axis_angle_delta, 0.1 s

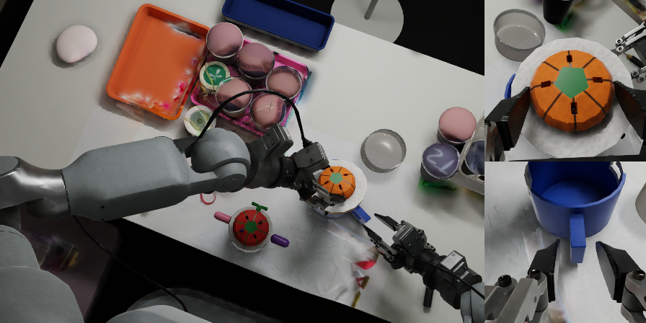R 356 -166 63, 35 69 -64, 89 -46 -1, 35. L 385 -58 159, 23 -67 -70, -70 -61 36, 72. Camera 141 41 1317, 19 7 -98, 36 -93 0

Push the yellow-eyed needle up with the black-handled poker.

right position: -1.8 -2.7 0.9; rotation: 0.01 -0.14 -0.99 7.8; gripper: 3.5
left position: -0.1 1.0 1.7; rotation: -0.80 0.58 0.15 6.4; gripper: 3.1
